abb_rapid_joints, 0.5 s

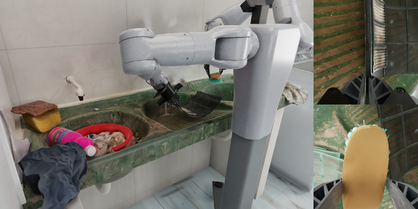R joints 52 -64 -55 -113 35 -4 63, 336 -143 163, -3 -12 -99, 54 83 -12, 52. L joints 1 -15 20 -114 -141 59 20, 276 149 61, -16 -55 -82, -17 -80 57, 3. Camera -433 753 454, 77 -51 -38, -55 -83 0
T_ROB_R: MoveAbsJ [52.3,-64.2,-54.9,-112.9,35.2,-3.8,62.8], vmax, fine, tool0;
T_ROB_R: g_MoveTo 52.0;
T_ROB_L: MoveAbsJ [0.7,-15.1,20.4,-114.2,-141.2,58.7,20.1], vmax, fine, tool0;
T_ROB_L: g_MoveTo 3.2;

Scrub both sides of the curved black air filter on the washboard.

T_ROB_R: g_MoveTo 12.4;
T_ROB_L: MoveAbsJ [-13.6,-27.4,42.2,-102.3,-117.2,58.1,-13.6], vmax, fine, tool0;
T_ROB_L: g_MoveTo 21.6;
